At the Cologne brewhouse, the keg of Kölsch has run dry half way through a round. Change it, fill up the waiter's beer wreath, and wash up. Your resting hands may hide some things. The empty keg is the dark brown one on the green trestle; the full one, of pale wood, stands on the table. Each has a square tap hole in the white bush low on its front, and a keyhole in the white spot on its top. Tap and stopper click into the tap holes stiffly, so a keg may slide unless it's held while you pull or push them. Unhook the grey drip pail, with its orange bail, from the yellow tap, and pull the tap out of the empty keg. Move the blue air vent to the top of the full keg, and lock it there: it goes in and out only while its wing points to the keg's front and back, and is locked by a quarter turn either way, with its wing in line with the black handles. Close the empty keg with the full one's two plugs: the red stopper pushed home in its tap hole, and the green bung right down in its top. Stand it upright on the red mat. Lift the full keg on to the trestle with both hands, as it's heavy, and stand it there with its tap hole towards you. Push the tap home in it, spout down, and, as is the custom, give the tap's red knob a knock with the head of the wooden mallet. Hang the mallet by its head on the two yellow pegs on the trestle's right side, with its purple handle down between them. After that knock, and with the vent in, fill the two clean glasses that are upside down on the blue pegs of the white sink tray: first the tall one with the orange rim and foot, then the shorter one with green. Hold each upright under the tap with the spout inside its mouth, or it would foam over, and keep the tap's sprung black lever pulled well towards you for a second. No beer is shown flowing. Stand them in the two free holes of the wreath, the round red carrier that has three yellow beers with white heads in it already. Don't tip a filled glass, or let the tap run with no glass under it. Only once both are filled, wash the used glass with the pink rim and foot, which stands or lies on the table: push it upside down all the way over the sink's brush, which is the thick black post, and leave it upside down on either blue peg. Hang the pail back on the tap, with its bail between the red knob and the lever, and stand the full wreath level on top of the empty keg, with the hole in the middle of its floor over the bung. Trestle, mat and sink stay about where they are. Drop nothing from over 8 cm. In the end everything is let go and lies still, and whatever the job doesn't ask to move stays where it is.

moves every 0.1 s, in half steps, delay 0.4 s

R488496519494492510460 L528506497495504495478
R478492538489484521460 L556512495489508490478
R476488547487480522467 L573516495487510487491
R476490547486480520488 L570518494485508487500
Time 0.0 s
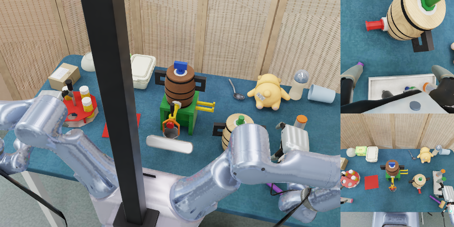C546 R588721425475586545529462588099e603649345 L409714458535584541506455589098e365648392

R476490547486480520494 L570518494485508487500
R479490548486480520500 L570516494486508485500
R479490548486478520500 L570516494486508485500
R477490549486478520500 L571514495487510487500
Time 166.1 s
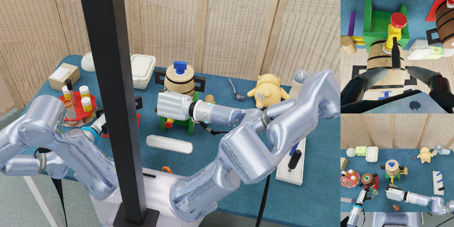C546 R500700447500565576400496503029e591635389 L459729450591542508490503599037e375677373

L429488513503488503490
L425488514501488506490
L428488515501488504490
L428488519503488503490e492472485
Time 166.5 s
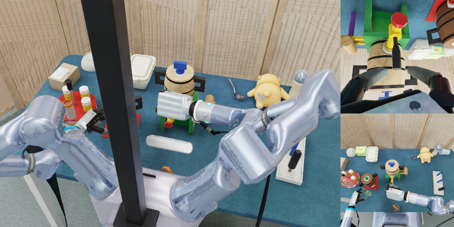C546 R500700447500565576400496503029e591635389 L445726451588544516481502598037e372669367

L429492521503488505490e495474487
L431490521501490504490
L433492520500490502490
L428492525501488504490
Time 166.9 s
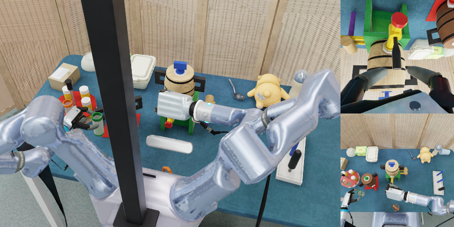C546 R500700447500565576400496503029e591635389 L431724454586546524473501596037e369662365

L432494524503488503490
L433494528502490501490
L431496531501490504490
L436494534501490504490e497492507
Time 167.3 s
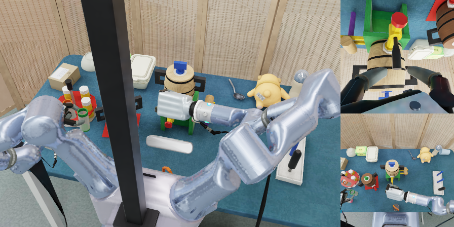C546 R500700447500565576400496503029e591635389 L418722458583547530466500594037e368658365

L441494537502490500490e498500509
L440498541501490498490
L442500541500490500490
L448502547500488500490
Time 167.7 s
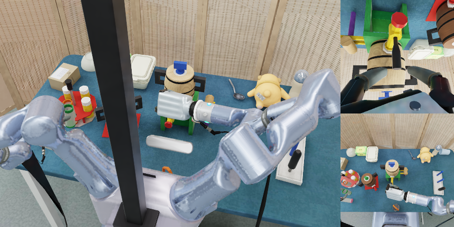C546 R500700447500565576400496503029e591635389 L404722463579549537459499591037e367655366

L449506553501488496490
L455506552501488494490
L462510556499488494490
L470514565498488490490
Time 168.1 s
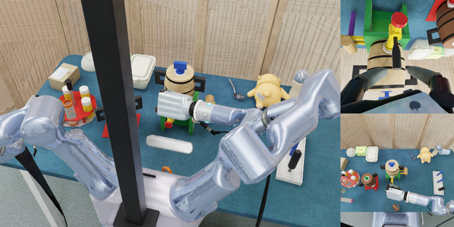C546 R500700447500565576400496503029e591635389 L392723470576549542452499588037e366655369

L474516564497488488490
L487516559497490488490
L496516552498490490490
L502514545500492490490
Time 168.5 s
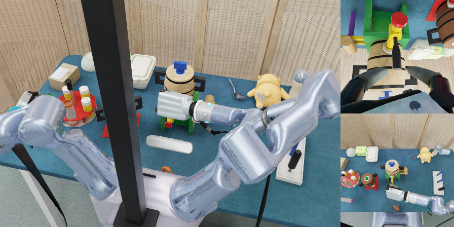C546 R500700447500565576400496503029e591635389 L383726480574547548445503583037e366658376

L503504528500496492490
L503504522499496496490
L504504524499496496490
L504504524501496494490
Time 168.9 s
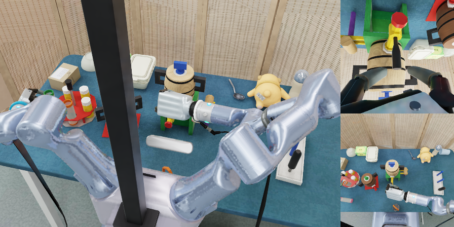C546 R500700447500565576400496503029e591635389 L380730491574544552439509579037e367662384

L504506518501496494490
L504506518
L504504518499498496490
L504504518
